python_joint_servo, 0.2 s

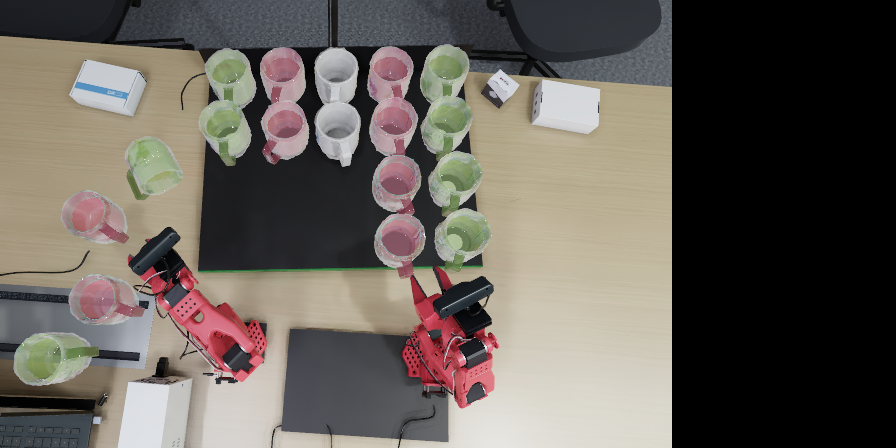R joints -28 -83 29 92 -89, 109 -141 189, 71 37 -60, -46 89 1, 36. L joints -49 -58 55 35 92, 137 358 141, 55 64 -53, 75 -66 -1, 35. Camera 2 0 919, 25 1 -97, 6 -100 0
right.servo_j([-0.494, -1.454, 0.499, 1.600, -1.549])
right.gripper.move(0.036)
left.servo_j([-0.850, -1.017, 0.963, 0.614, 1.600])
left.gripper.move(0.035)

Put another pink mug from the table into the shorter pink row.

left.servo_j([-0.977, -1.152, 1.057, 0.665, 1.601])
left.gripper.move(0.036)
